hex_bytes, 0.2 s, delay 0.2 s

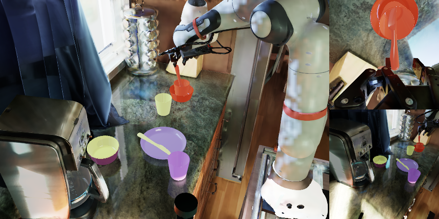R 69 654 1272, -15 93 33, -92 0 -39, 44. Camera 835, 0 59 81, 100 0 0

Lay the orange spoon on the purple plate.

7FD8027FB800800800805
